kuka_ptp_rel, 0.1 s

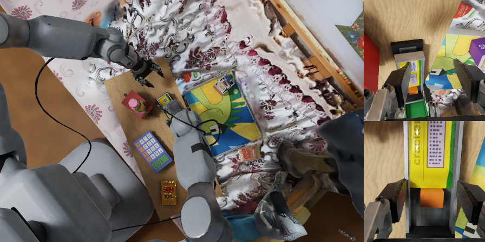R joints 42 83 -109 85 86 -31 -21, 455 40 137, 1 17 -99, 100 -7 -1, 54. L joints 122 44 -55 -98 122 1 -27, 486 191 206, 18 -49 -86, 98 3 18, 50. Camera 438 -45 1390, 2 5 -100, 78 -63 -1

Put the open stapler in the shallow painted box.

R: PTP_REL {A1 1.80, A2 -0.84, A3 0.10, A4 1.13, A5 0.04, A6 -0.30, A7 -0.77}
R: GRIP(12.5)
L: PTP_REL {A1 0.02, A2 -0.10, A3 0.11, A4 0.00, A5 0.19, A6 0.05, A7 0.17}
L: GRIP(50.9)
